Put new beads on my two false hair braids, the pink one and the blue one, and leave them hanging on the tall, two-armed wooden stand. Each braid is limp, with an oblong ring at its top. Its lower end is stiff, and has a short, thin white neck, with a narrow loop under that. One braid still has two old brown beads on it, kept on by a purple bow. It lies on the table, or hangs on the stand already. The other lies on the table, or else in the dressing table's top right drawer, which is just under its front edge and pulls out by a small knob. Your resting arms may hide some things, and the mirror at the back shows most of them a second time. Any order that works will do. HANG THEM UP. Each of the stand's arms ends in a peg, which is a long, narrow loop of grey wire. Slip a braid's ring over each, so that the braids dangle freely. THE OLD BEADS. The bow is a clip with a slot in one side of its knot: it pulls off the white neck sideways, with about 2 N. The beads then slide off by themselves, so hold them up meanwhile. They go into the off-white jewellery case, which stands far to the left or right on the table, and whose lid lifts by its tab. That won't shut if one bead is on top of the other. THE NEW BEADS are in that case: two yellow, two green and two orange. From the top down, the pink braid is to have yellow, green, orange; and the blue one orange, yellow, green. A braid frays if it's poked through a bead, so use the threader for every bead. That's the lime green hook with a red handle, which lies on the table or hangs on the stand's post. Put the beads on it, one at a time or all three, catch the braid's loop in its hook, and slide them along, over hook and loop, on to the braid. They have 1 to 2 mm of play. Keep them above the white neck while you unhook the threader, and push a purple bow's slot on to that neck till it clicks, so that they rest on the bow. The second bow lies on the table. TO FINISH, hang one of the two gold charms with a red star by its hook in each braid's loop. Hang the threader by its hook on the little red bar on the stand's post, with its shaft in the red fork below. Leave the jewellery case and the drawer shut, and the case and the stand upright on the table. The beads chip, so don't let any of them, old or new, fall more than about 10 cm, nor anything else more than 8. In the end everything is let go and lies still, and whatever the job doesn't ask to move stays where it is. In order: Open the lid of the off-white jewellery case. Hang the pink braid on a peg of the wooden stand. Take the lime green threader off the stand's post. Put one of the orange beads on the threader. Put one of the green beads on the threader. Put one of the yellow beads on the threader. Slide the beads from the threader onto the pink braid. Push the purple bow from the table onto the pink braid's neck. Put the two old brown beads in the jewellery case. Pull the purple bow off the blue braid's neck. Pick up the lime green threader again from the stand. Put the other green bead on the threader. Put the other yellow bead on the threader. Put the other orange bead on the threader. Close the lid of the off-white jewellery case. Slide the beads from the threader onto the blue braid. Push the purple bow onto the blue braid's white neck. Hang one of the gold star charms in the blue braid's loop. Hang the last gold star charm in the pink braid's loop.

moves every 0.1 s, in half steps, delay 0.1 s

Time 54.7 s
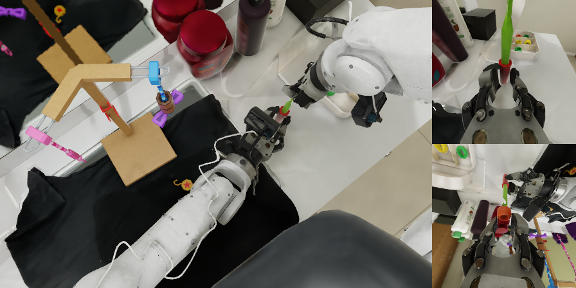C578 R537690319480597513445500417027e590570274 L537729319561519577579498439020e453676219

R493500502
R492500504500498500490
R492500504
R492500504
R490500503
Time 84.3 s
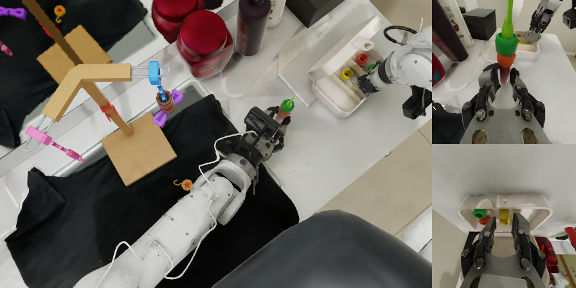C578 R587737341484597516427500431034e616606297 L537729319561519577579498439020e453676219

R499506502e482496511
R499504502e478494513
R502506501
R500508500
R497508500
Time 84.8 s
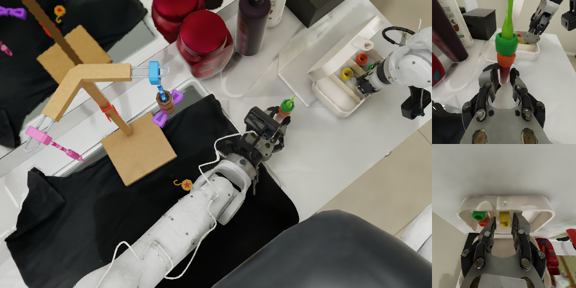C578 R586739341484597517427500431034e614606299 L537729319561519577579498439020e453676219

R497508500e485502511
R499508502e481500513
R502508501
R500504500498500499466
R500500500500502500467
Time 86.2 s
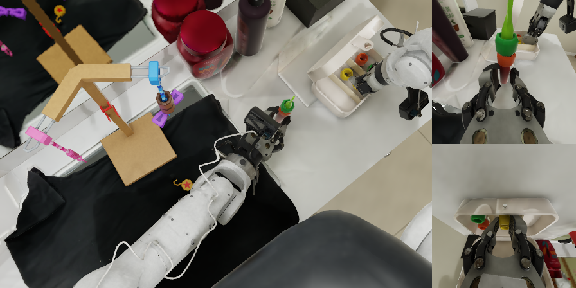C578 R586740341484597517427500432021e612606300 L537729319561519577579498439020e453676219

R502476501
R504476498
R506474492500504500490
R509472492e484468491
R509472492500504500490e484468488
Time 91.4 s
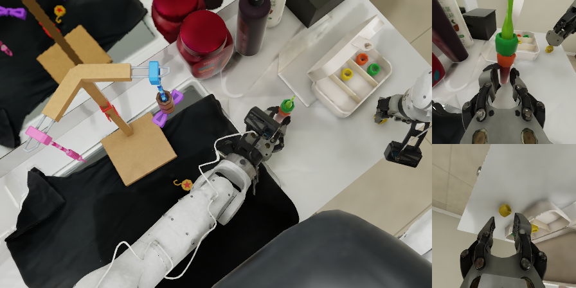C578 R600736320498599512404495528039e619599290 L537729319561519577579498439020e453676219

R496498505495536504500
R496498505495536504500
R495498504495536504500
R498500503495536504500
R498500503495536504500
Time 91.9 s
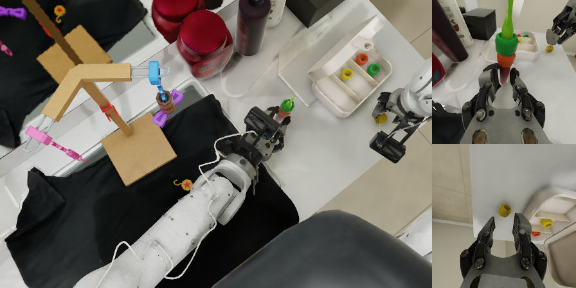C578 R600736320499600507419495558039e622601289 L537729319561519577579498439020e453676219

R499498502494536501500
R497498500494536501500
R495500504495536504500e516514492
R498500503495536504500
R499500502495538504500
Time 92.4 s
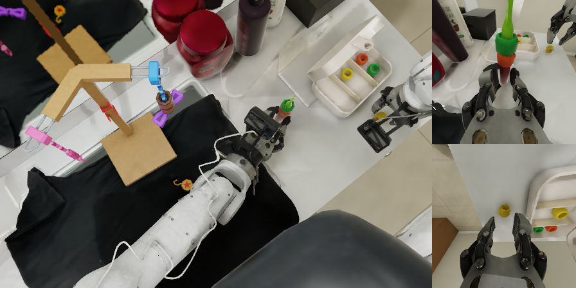C578 R600736320499600502443498582039e625604288 L537729319561519577579498439020e453676219

R499500502495530504500
R500500500496522502500
R500500500497512500500
hold
hold
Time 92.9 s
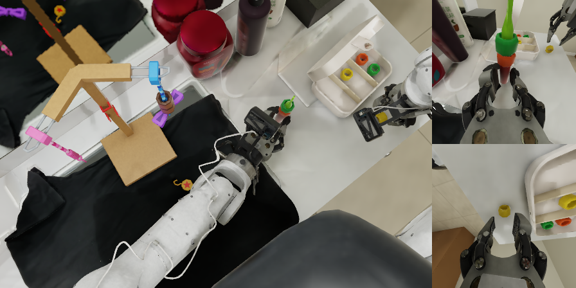C578 R600736320497600499461500592039e626605287 L537729319561519577579498439020e453676219

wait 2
R497504500500498500500
R498510499
R501512498500496500500
R501512498
R501512498
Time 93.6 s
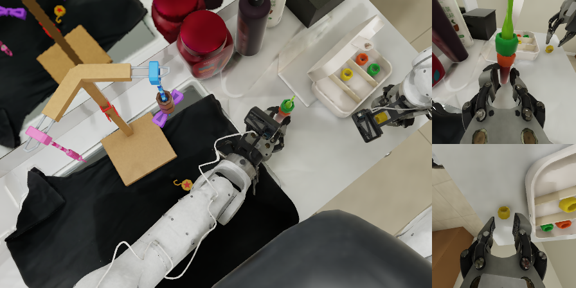C578 R599738320497600499459500591039e627607288 L537729319561519577579498439020e453676219

R500512500500498500500
R500510500
R501510498500496500500
R501510498
R501510498
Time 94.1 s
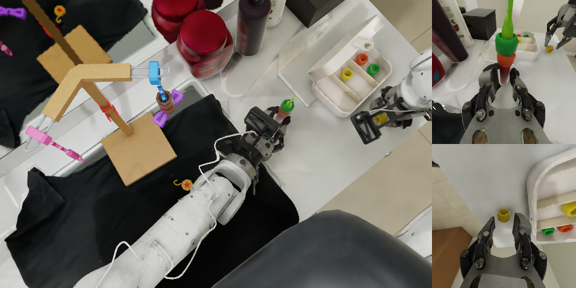C578 R599740320497600499457500590039e627609288 L537729319561519577579498439020e453676219

R501508498
R501508498501498498500
R501510498
R498510499500496500500
R500510500
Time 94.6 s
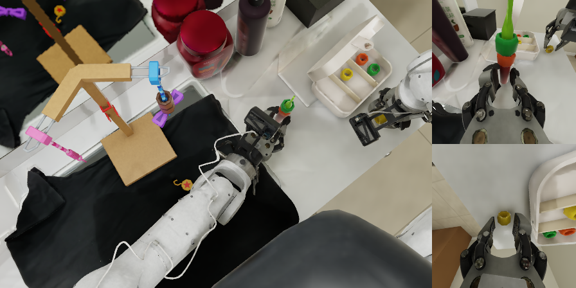C578 R599742320497600499456500590039e628611289 L537729319561519577579498439020e453676219

R501508498
R502504497499500502461
R501502498500500500461
R503502500501500498473
R501502498500500500473
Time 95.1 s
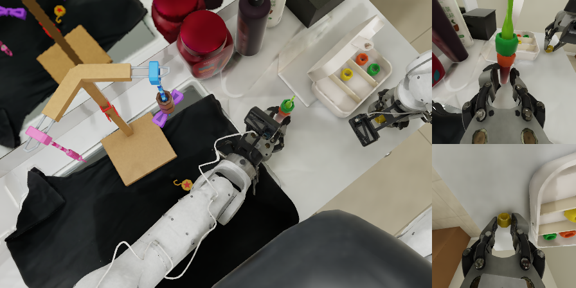C578 R599743320497600499456499590028e628612289 L537729319561519577579498439020e453676219

R501502496497500500473
R501502496
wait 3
R501494498
R501486498
R501474498
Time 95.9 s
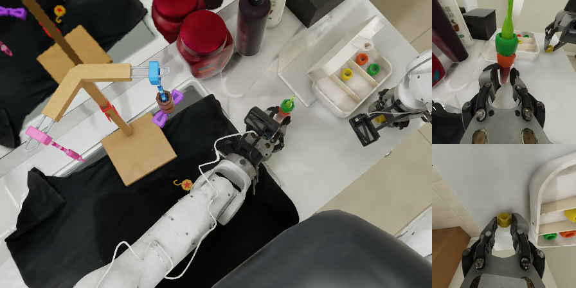C578 R599743320497600498456500590028e628611289 L537729319561519577579498439020e453676219

R500470500
R500468500
R500478500
R499482502
R498480499
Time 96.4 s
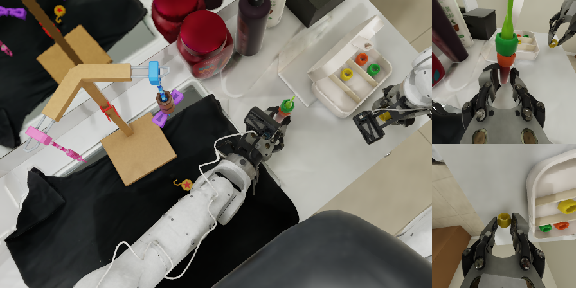C578 R599737319497600498456500590028e626606288 L537729319561519577579498439020e453676219

R498486499
R500494500
hold
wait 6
R491496498500500503490e501498498
R472490494498502513490e504496491
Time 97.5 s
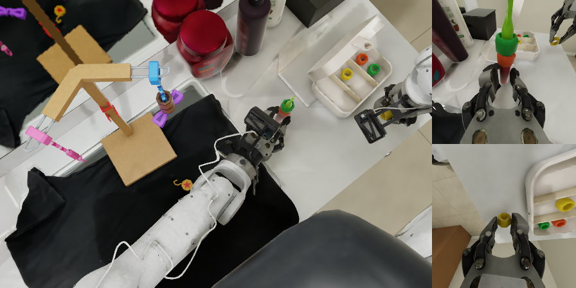C578 R599735319497600498456500590028e626604286 L537729319561519577579498439020e453676219

R445478487495504526490e510492483
R423464483493506537490e513490475
R406448483493506547490e518490469
R399432483491506553490e520492465
R399418483491506556490e523494462
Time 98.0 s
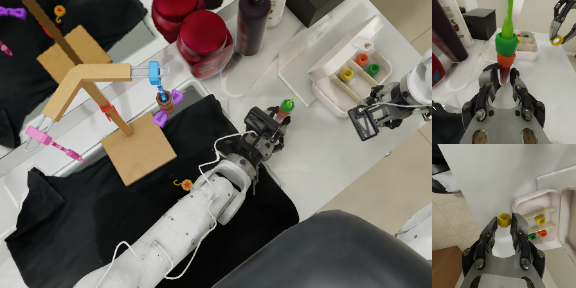C578 R581726315465594492461493592028e629602281 L537729319561519577579498439020e453676219

R405410485493506554490e521496461
R416408486495504551490e522500464
R431414489494504545490e518502469
R452432492497502535490e515502476
R472458494499500522490e509502484
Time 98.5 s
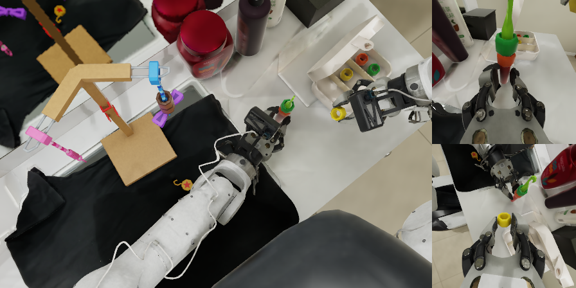C578 R559704311428568489470484594028e634602273 L537729319561519577579498439020e453676219

R490484497500500507490e503500492
hold
hold
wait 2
R487496501498502506490e502506504
R462488502491508526490e505526516
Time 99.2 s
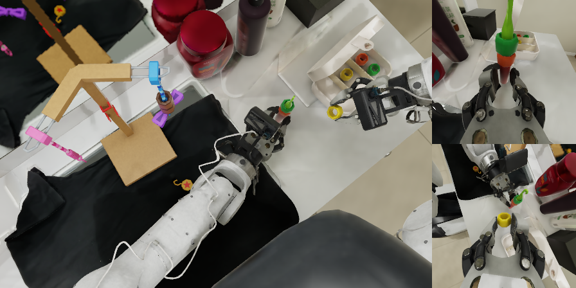C578 R556700310423562489472482594028e635604273 L537729319561519577579498439020e453676219

R434478506483518550490e511552533
R428474514477524562490e511572543
R433474520475528568490e506586546
R447480528477530565490e501590546
R467490525480528555490e497584538
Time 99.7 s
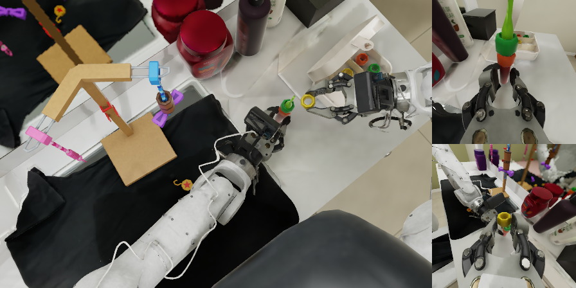C578 R540692314401516499498490599028e636617280 L537729319561519577579498439020e453676219

R483498520485524541490e494568528
R492504511489516525490e495544516
R496506505496506509490e497520508
R500504503
hold
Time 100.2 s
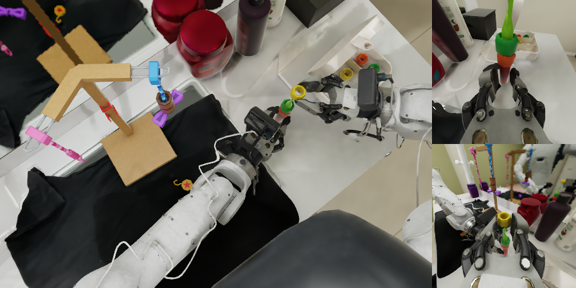C578 R536690318401491514514501599028e635630285 L537729319561519577579498439020e453676219

hold
hold
R498512499500500503490
R497520500504500505490
R498528499
R498528499502500501490
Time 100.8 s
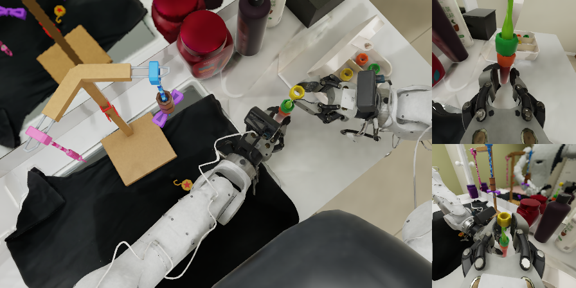C578 R536693318402488514514500599028e635633287 L537729319561519577579498439020e453676219

R500526497
R500524497500500503490
R501518498
R501516498
R500516500
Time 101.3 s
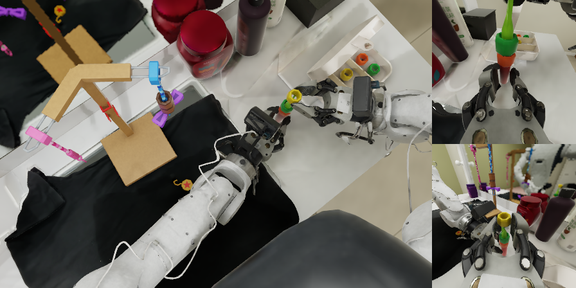C578 R536697318402486514514499599028e633638288 L537729319561519577579498439020e453676219

R500516497
R500516497
R501514498
R501512498
R501512498
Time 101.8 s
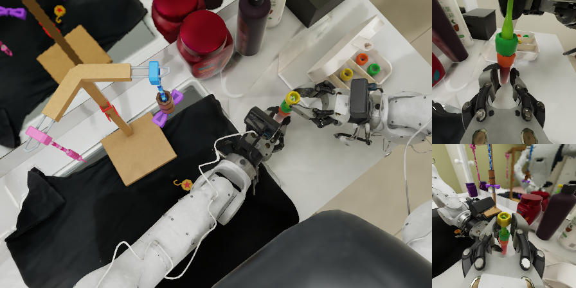C578 R535701319402486514514499599028e633641289 L537729319561519577579498439020e453676219

R500512497
R500512497
R501508498
R501510498
R501510498
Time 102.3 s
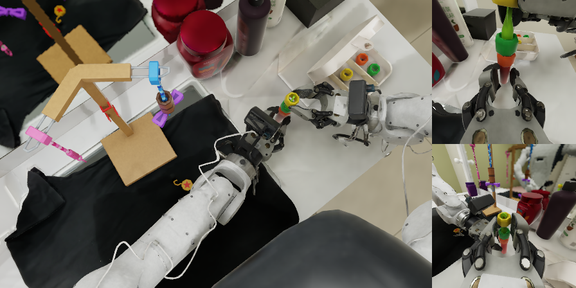C578 R535702319402486514514499599028e632642289 L537729319561519577579498439020e453676219

R500512497
R501512498
R501512498
R501510498
R500510497
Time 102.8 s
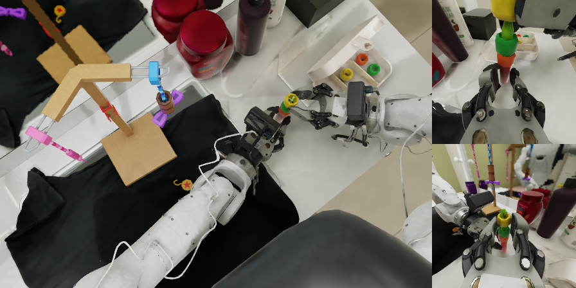C578 R535704319402486514514499599028e632644290 L537729319561519577579498439020e453676219

R500508497
R501504498
hold
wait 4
R501500498500500500514
R501500498500500500507
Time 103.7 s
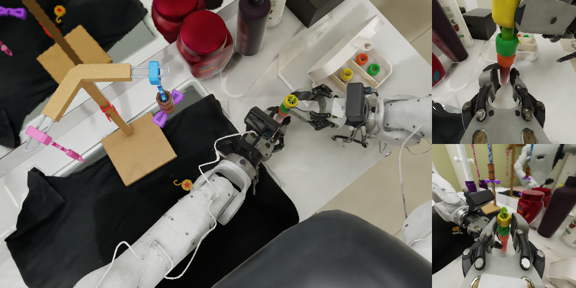C578 R535705318402486514514499599029e631644290 L537729319561519577579498439020e453676219

R500500500500500500505
hold
hold
hold
R508500499
R514502498
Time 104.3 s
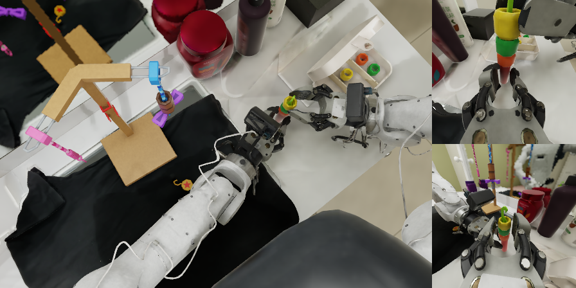C578 R535705318402486514514499599035e631644290 L537729319561519577579498439020e453676219

R517506497
R516502499500500497509
R516500499500500497509
R514498495500500500506
R512498494
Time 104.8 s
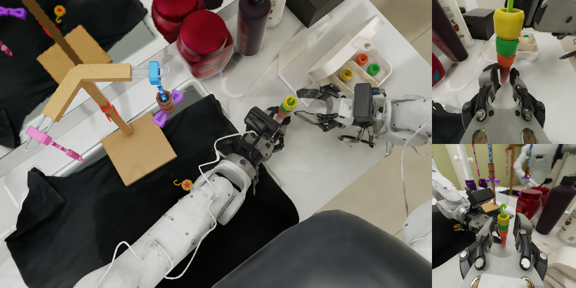C578 R539705318402487514514499599043e632643289 L537729319561519577579498439020e453676219

R511498495
R510498497
R510498497
R508498496
R508500496
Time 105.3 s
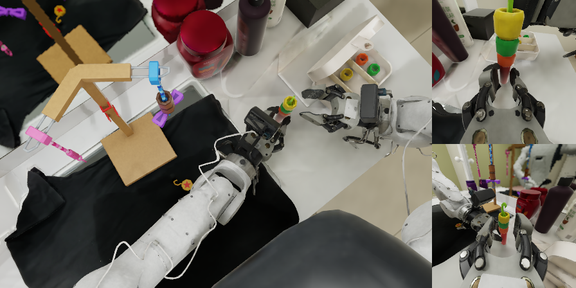C578 R542705318402487514514499599043e633641289 L537729319561519577579498439020e453676219

R508500496
R507500498
R511494498
R517490497
R511492495
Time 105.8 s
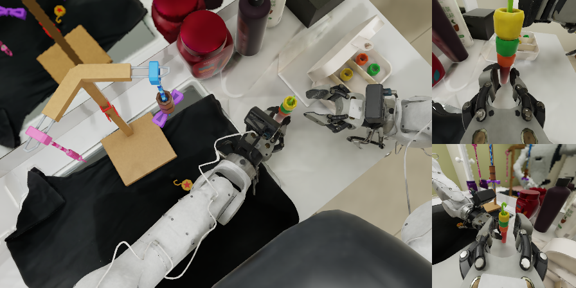C578 R544704317402487514514499599043e633640289 L537729319561519577579498439020e453676219

R504498495
hold
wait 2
L488498493
L472498487
L452496477501498498490
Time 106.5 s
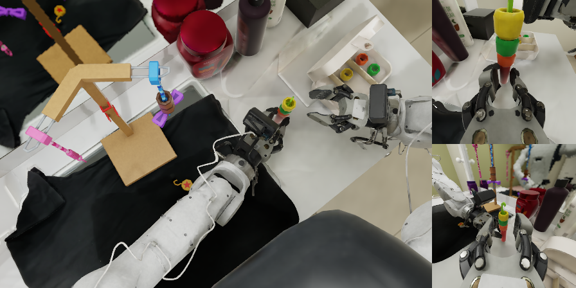C578 R545703317402487514514499599043e633639288 L536729318561519577579497439020e451675218

L442494467
L437496464500496500490
L436496465
L440494463
L437494464501498498490
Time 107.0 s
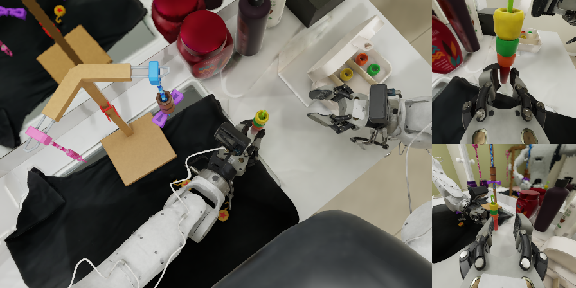C578 R545703317402487514514499599043e633639288 L520728310559518579581497441020e439673210

L439494465
L439496465500498500490
L437494464
L437494464500498500490
L437496464498496499490
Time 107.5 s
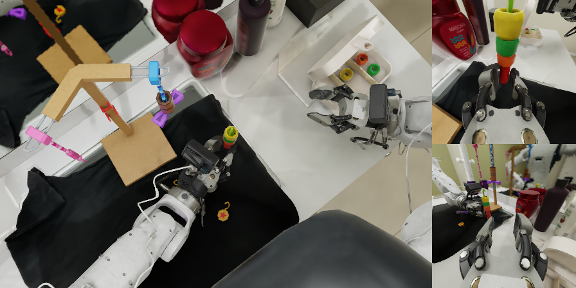C578 R545703317402487514514499599043e633639288 L504727302557518580582497442020e428669201

L439496465
L439494465501498498490
L436494465
L437496464500498500490
L436496465
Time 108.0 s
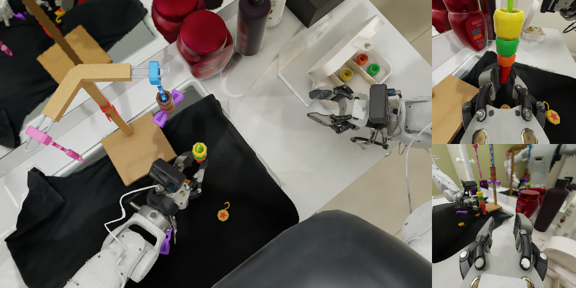C578 R545703317402487514514499599043e633639288 L488726293555517581583496444020e420664190

L438496467500496500490
L435496467
L438496467501498498490
L434496469
L433498470500496500490
